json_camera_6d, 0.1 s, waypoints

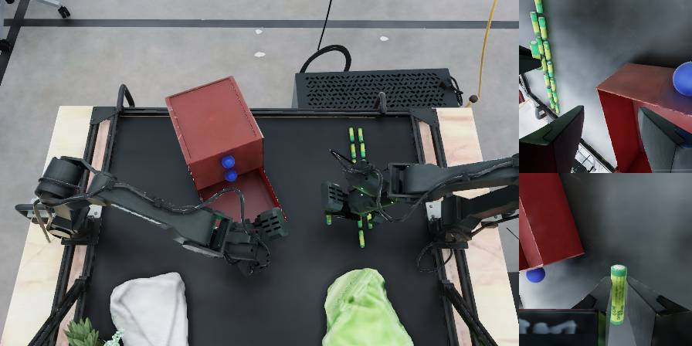R 173 97 1008, -61 33 72, 79 27 55, 9. L 14 126 962, 55 -5 83, -77 35 53, 39. Camera 1037, -1 -42 -91
{"right": {"position": [0.173, 0.097, 1.008], "rotation": [0.011, -0.906, 0.424, 0.794, 0.265, 0.547], "gripper": 0.009}, "left": {"position": [0.014, 0.126, 0.962], "rotation": [0.316, 0.936, -0.156, -0.773, 0.349, 0.530], "gripper": 0.039}}

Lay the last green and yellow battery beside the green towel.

{"right": {"position": [0.191, 0.105, 1.011], "rotation": [0.010, -0.907, 0.422, 0.853, 0.228, 0.470], "gripper": 0.000}, "left": {"position": [0.011, 0.137, 0.963], "rotation": [0.356, 0.929, -0.098, -0.794, 0.356, 0.493], "gripper": 0.039}}
